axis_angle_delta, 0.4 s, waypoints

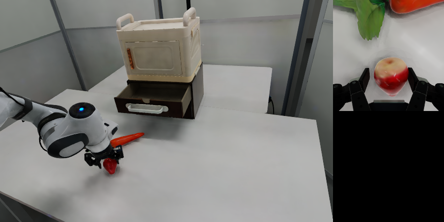R 496 43 28, 20 22 -95, 71 -70 -2, 70. Camera 130 -555 667, 68 49 -55, 52 -85 -13

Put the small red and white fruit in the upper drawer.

position: 0.6 -0.1 -0.5; rotation: -0.21 -0.96 -0.18 1.4; gripper: 3.1
